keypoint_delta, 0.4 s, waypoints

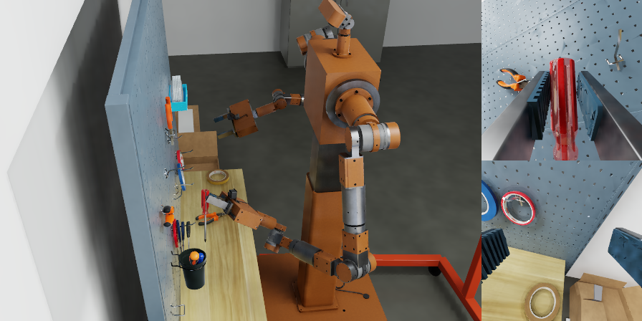R -95 1165 1957, -93 35 -10, -20 -27 94, 88. L -98 1007 1271, -79 -58 -19, -39 25 89, 23. Camera 1452, 0 56 83, 100 0 0

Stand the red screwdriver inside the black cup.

R500500500500500500500500500 L453514488508495479490507520
